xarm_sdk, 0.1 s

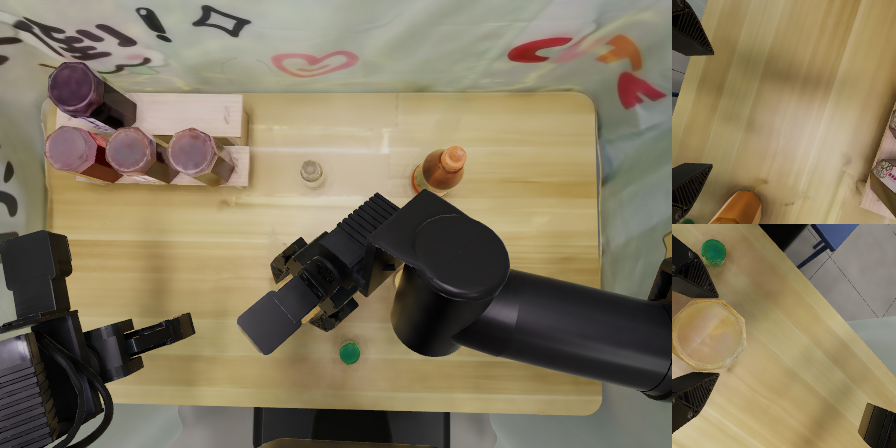R 97 80 132, -30 33 -89, 74 67 0, 70. L 48 267 193, 0 0 -100, 31 -95 0, 95. Camera 161 4 785, 7 4 -100, 3 -100 -4
right.set_servo_cartesian([96.8, 80.4, 132.4, 179.8, -26.5, 132.4])
right.set_gripper_position(574)
left.set_servo_cartesian([48.4, 266.9, 193.0, -179.7, 0.0, 18.0])
left.set_gripper_position(784)

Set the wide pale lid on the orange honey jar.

right.set_servo_cartesian([94.8, 80.4, 127.4, 180.0, -26.7, 132.3])
right.set_gripper_position(240)
left.set_servo_cartesian([48.2, 267.0, 192.9, -179.7, 0.0, 18.0])
left.set_gripper_position(785)
